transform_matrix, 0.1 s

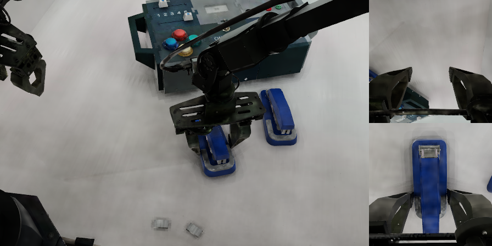R 262 23 21, -1 -2 -100, 30 -95 2, 55. L 253 338 163, 18 -5 -98, 33 94 2, 68. Camera -104 37 567, 60 7 -80, 11 -99 0
right matrix: 0.954 0.301 -0.008 0.262 0.300 -0.953 -0.025 0.023 -0.015 0.021 -1.000 0.021; gripper: 0.055
left matrix: -0.926 0.333 0.175 0.253 0.331 0.943 -0.045 0.338 -0.180 0.016 -0.983 0.163; gripper: 0.068

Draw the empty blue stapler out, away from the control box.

right matrix: 0.989 0.150 0.004 0.220 0.150 -0.989 -0.007 0.006 0.003 0.008 -1.000 0.031; gripper: 0.045
left matrix: -0.926 0.335 0.174 0.253 0.332 0.942 -0.045 0.338 -0.180 0.016 -0.984 0.163
